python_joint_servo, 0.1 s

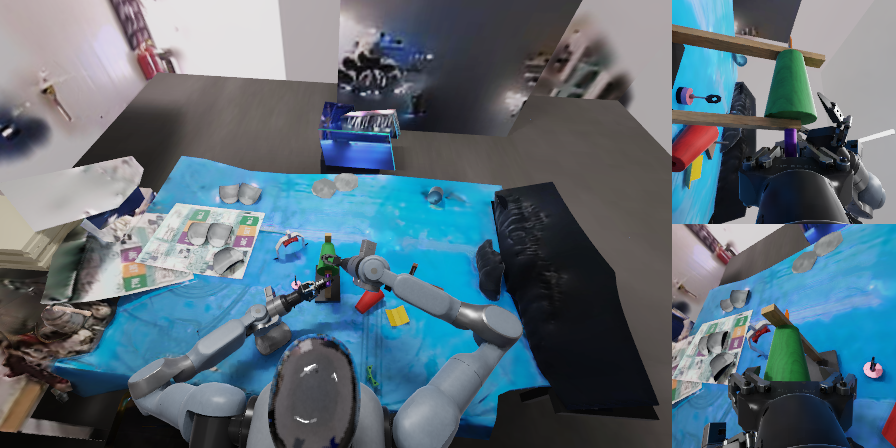R joints 22 45 -52 110 145 -11 52, 552 3 241, 52 46 -72, 7 -86 -50, 91. L joints 39 -39 22 -100 -138 23 27, 477 3 227, 47 -86 22, -1 24 97, 19. Camera -56 -20 1242, 62 1 -79, 6 -100 3
right.servo_j([0.382, 0.793, -0.913, 1.922, 2.525, -0.199, 0.916])
right.gripper.move(0.091)
left.servo_j([0.689, -0.687, 0.380, -1.741, -2.406, 0.402, 0.465])
left.gripper.move(0.019)

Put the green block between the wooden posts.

right.servo_j([0.394, 0.713, -0.892, 1.944, 2.491, -0.294, 0.818])
right.gripper.move(0.051)
left.gripper.move(0.006)
